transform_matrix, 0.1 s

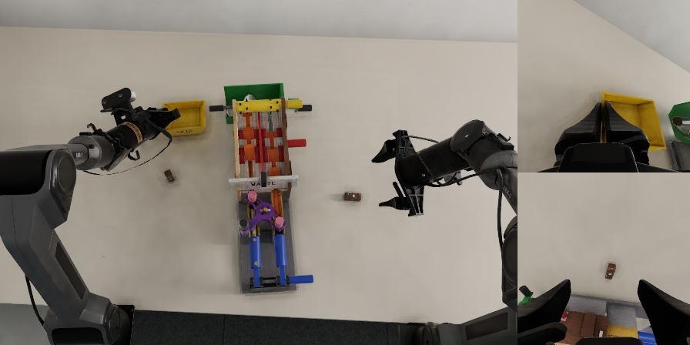R 301 -219 78, 5 41 -91, -99 -12 -11, 85. L 460 262 36, 73 -25 -63, 10 -88 47, 3. Camera -3 12 840, 38 3 -93, 5 -100 -1
right matrix: 0.159 -0.986 0.052 0.301 -0.904 -0.124 0.409 -0.219 -0.397 -0.112 -0.911 0.078; gripper: 0.085
left matrix: 0.671 0.099 0.735 0.460 0.407 -0.877 -0.253 0.262 0.620 0.469 -0.629 0.036; gripper: 0.003

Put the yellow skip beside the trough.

right matrix: 0.056 -0.998 0.002 0.291 -0.878 -0.048 0.476 -0.205 -0.475 -0.028 -0.879 0.072
left matrix: 0.671 0.099 0.735 0.460 0.407 -0.878 -0.253 0.262 0.620 0.469 -0.629 0.036; gripper: 0.000
